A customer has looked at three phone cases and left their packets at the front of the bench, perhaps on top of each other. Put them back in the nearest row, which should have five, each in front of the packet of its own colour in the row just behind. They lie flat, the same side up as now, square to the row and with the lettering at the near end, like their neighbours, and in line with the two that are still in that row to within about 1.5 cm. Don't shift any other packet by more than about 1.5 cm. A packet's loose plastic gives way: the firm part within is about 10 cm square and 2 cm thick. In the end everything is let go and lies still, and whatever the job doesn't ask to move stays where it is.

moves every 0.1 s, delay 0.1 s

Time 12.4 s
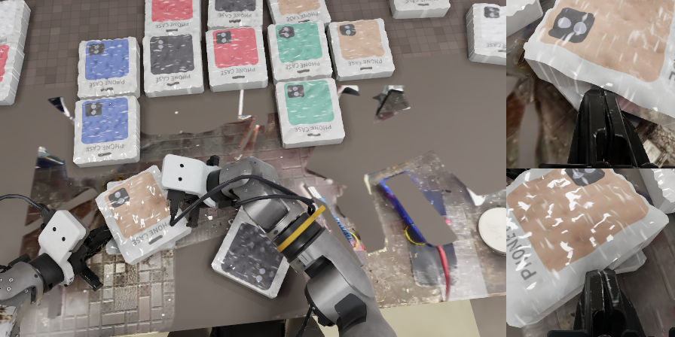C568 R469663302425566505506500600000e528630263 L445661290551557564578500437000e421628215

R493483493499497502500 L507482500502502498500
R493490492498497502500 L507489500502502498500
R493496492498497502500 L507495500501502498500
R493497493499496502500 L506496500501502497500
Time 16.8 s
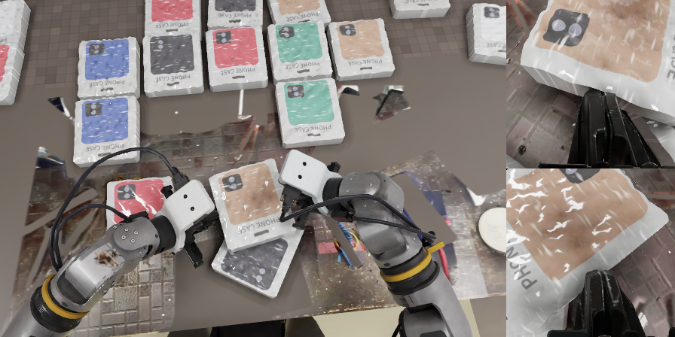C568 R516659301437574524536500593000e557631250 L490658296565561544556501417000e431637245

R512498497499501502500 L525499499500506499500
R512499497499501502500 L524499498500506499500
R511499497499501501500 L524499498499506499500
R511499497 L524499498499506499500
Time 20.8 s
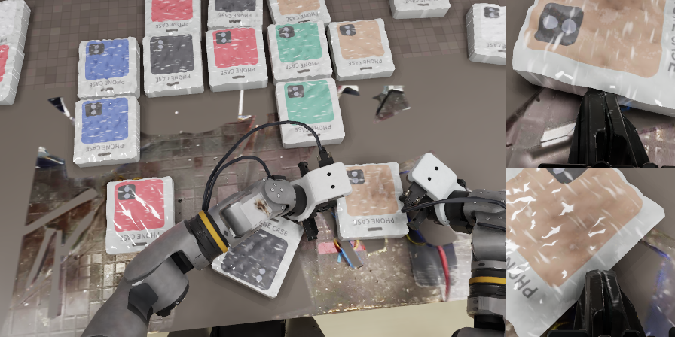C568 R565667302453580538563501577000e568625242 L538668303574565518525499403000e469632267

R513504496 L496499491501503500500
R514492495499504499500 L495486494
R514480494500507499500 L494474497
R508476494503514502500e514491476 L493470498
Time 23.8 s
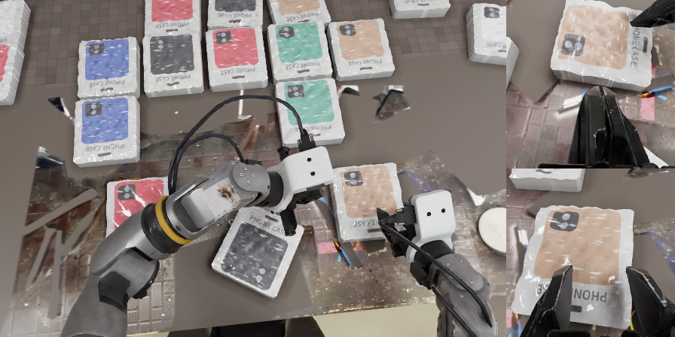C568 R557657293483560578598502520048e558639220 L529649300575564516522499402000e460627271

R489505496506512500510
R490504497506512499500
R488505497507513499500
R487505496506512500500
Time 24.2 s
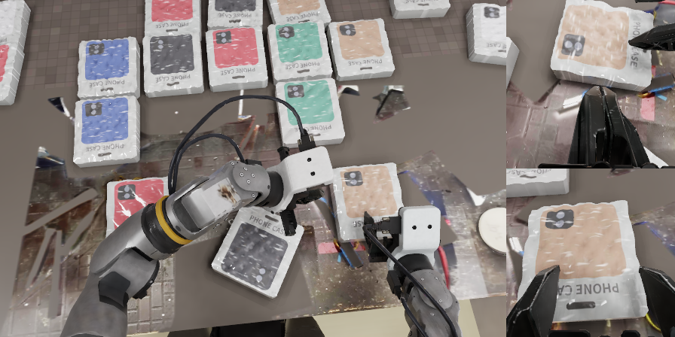C568 R554661291500554584600502500062e548644215 L529649300575564516522499402000e460627271

R489506499505508499500
R490509500505505499500
R490513500504504500500
R491509501503502500500
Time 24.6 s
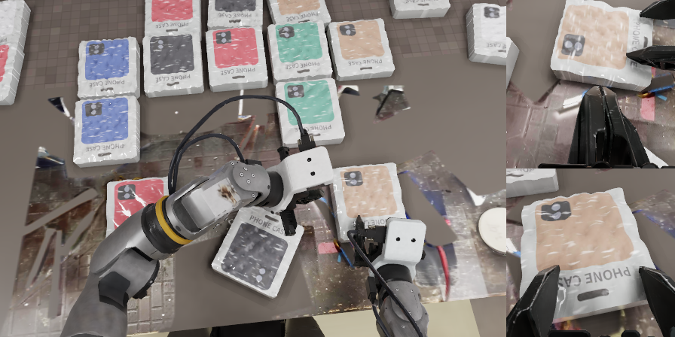C568 R552665289510551586599500489062e541646211 L529649300575564516522499402000e460627271

R491509503
R492513502
R493514501
R495516502
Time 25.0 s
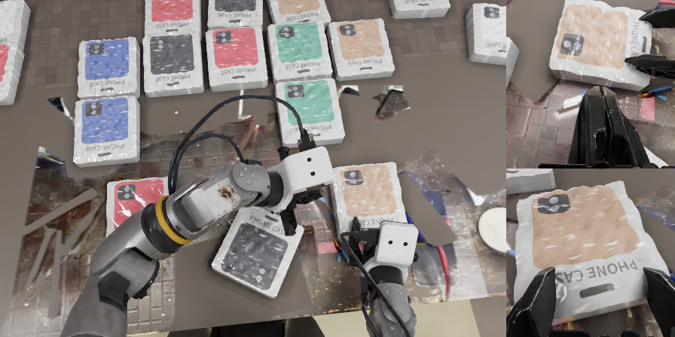C568 R552666291511547588599499488062e539646210 L529649300575564516522499402000e460627271

R498519503497498502500
R498519501496499502500
R502516502495499502500
R504515503495499503500
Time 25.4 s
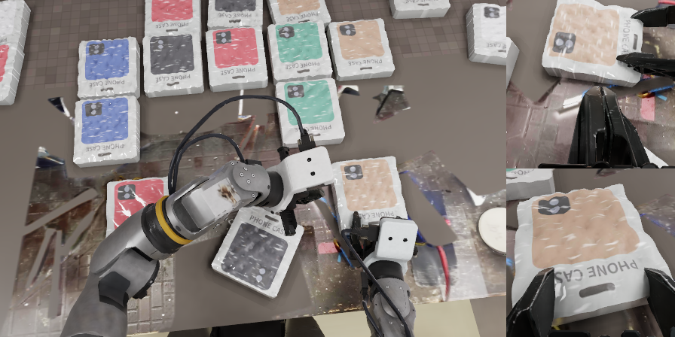C568 R553667294510543590599499489062e540646212 L529649300575564516522499402000e460627271

R507515504494499503500
R508516504494500503500
R508516503494500502500
R507516503494500502500
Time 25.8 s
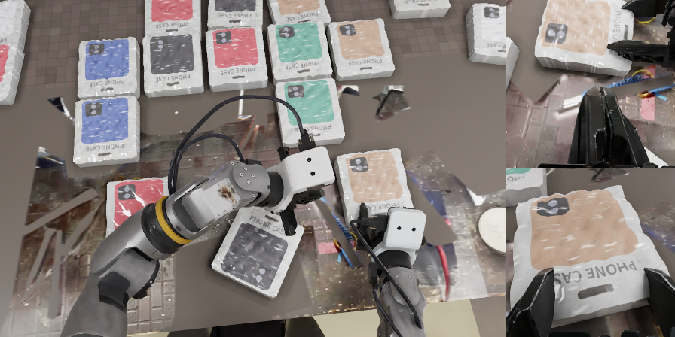C568 R556667298509543590600499491062e542646215 L529649300575564516522499402000e460627271

R508516504494500502500
R508516505494501503500
R508516505494500503500
R507516504493500503500
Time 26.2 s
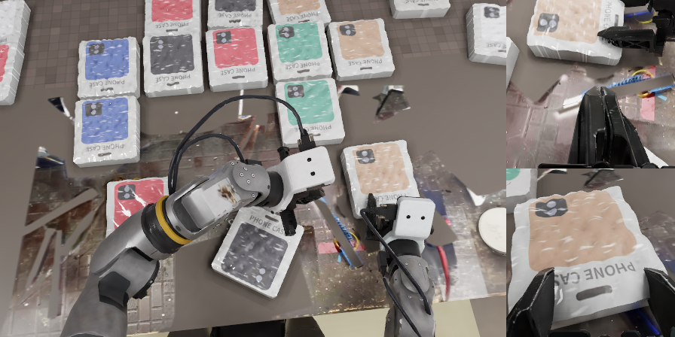C568 R560667302509543590600499491062e545646219 L529649300575564516522499402000e460627271

R505516506493500502500
R503517507494500503500
R501517508494500503500
R500516509494500503500
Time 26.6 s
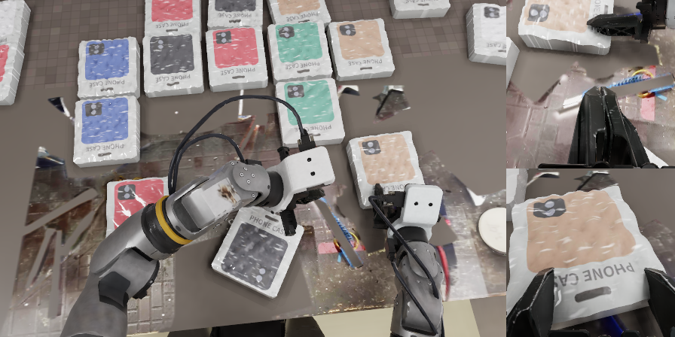C568 R564667308508543590600499491062e547646225 L529649300575565516522499402000e460627271

R500517508494500502500
R497517508494499502500
R495516508494499502500
R493517509493499502500
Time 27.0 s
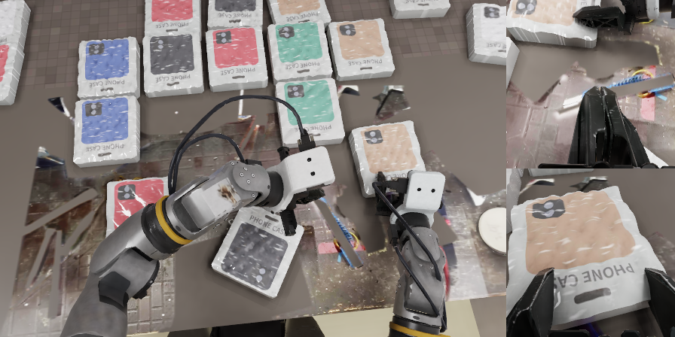C568 R565667313509543590600499491062e548645231 L529649300575565516522499402000e460627271

R492517510493499502500
R491517510494499502500
R489517509494498502500
R489517509494498502500
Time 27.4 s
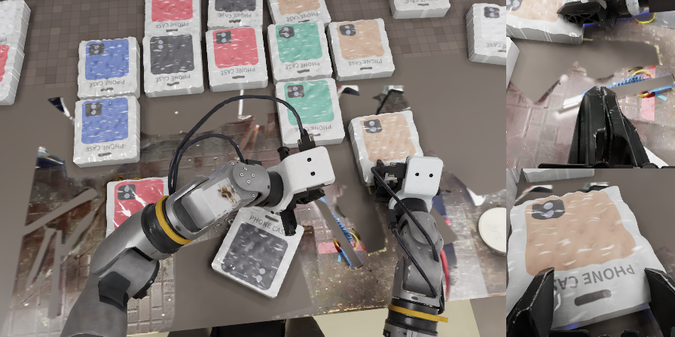C568 R565667318509543590600499490062e548644236 L529649300575565516522499402000e460627271

R488517510494498502500
R488517511494498502500
R488517508494498502500
R487517508494498502500
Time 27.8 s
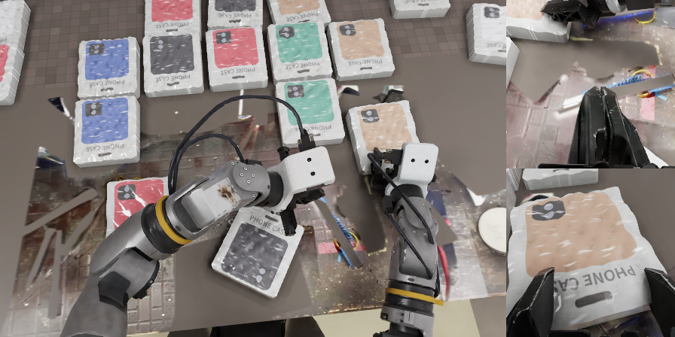C568 R564667324509543590600500491062e548642241 L529649300575565516522499402000e460627271

R487517509494498502500
R487517510493498502500
R487517509494498502500
R487518509494498501500
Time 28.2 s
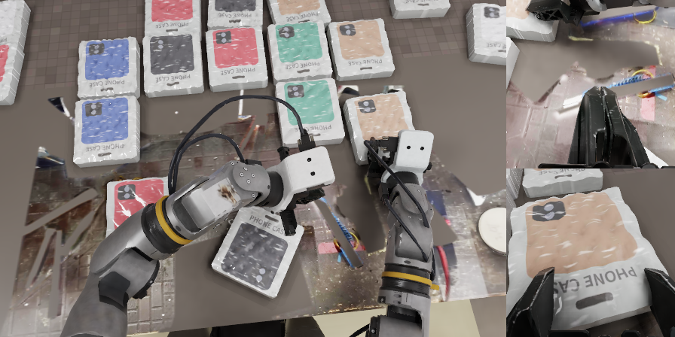C568 R563667329509543590600500490062e547640246 L529649300575565516522499402000e460627271

R486517510494498501500
R486518510493498501500
R487518505493498502500
R486518505494498502500
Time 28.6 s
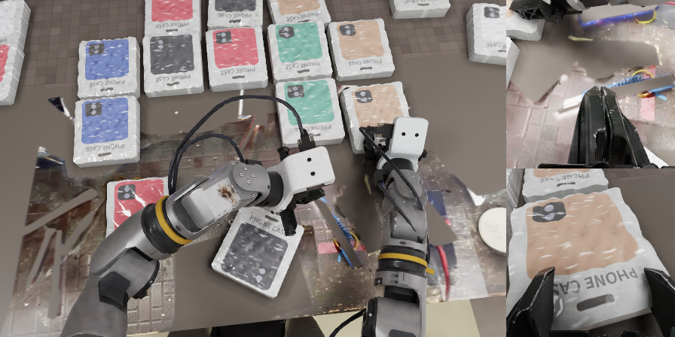C568 R562667334509544590600500490062e546637252 L529649300575565516522499402000e460627271

R486517507494498501500
R486517509494498501500
R487510503494497501500
R489502497494497501500
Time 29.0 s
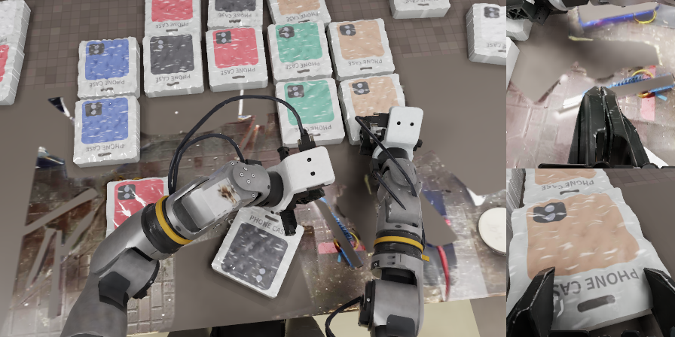C568 R561667339509544590599500490062e545634256 L529649300575565516522499402000e460627271

R489493495494497501500
R490485497496498501500
R491477500498498501500
R492468503
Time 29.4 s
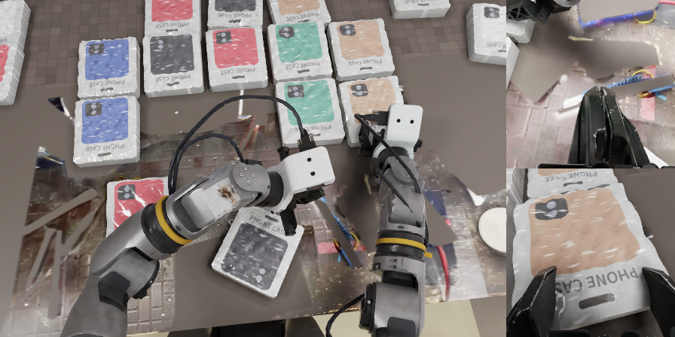C568 R560666336508550586600501491062e546634255 L529649300575565516522499402000e460627271

R493475504
R491484505
R491490506502498500500
R492491506502498500500
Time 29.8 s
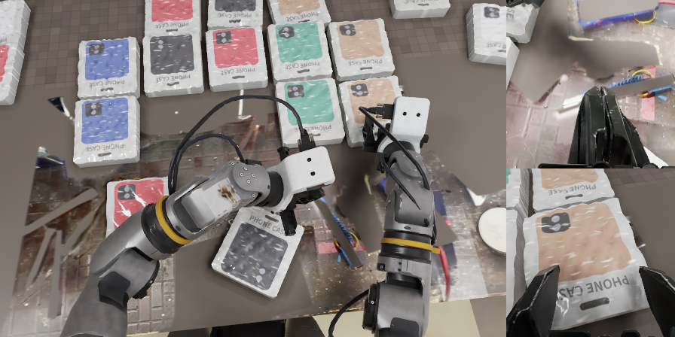C568 R560661336508551586600501490062e547634255 L529649300575565516522499402000e460627271

R491491506502497500500
R491491506502497500500
R493494504
R496496503
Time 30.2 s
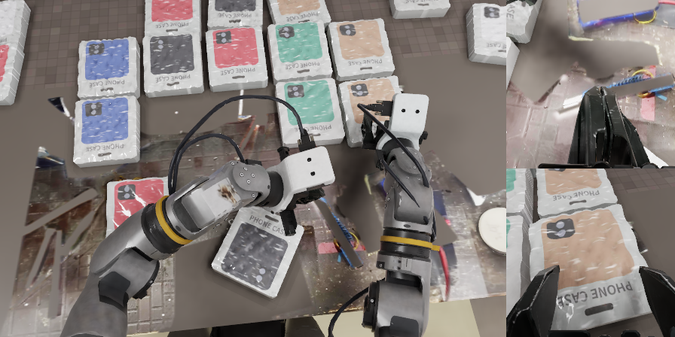C568 R559659337507550586600501491062e546633256 L529649300575565516522499402000e460627271

R497498501
hold
hold
hold
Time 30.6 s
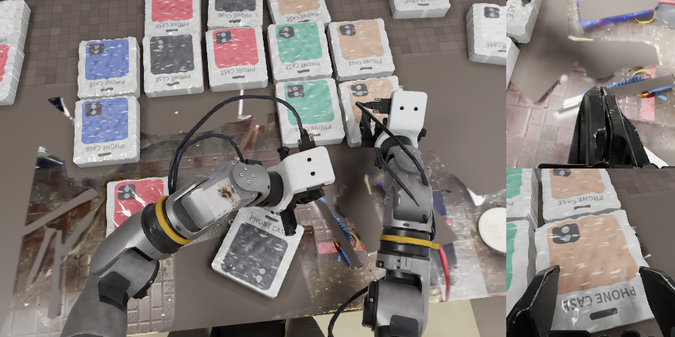C568 R558658337506549587600500492062e546633256 L529649300575565516522499402000e460628271

hold
L499500500e499501500
L496500501498498497500e496505497
L490500502496495494500e491511493
L483499504494492490500e486517487
L474498508495489487500e480521483
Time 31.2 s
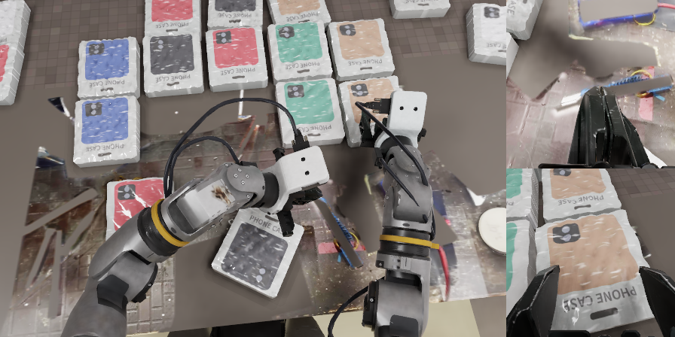C568 R558658337506549587600500492062e546633256 L527650300577562517525495403000e458630269

L466498510495486486500e477523477
L458498511497483486500e475524472
L449499511498481488500e474523467
L439502510500479491500e472520462
